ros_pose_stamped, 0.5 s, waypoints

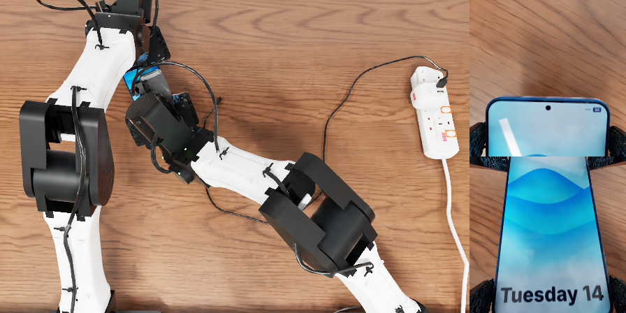R 418 184 67, 72 33 -61, 42 -91 0, 76. L 526 234 75, 39 18 -90, 42 -91 0, 76. Camera 23 25 889, 34 0 -94, 1 -100 0
right_pose: {position: {x: 0.4182, y: 0.1840, z: 0.0672}, orientation: {x: -0.875, y: -0.194, z: -0.434, w: 0.094}}
right_gripper: {position: 0.0758}
left_pose: {position: {x: 0.5257, y: 0.2343, z: 0.0754}, orientation: {x: -0.953, y: -0.208, z: -0.214, w: 0.049}}
left_gripper: {position: 0.0760}

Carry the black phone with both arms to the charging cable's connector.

right_pose: {position: {x: 0.4867, y: 0.0851, z: 0.0880}, orientation: {x: -0.863, y: 0.094, z: -0.493, w: -0.061}}
right_gripper: {position: 0.0710}
left_pose: {position: {x: 0.6018, y: 0.0620, z: 0.0809}, orientation: {x: -0.953, y: 0.101, z: -0.283, w: -0.031}}
left_gripper: {position: 0.0717}
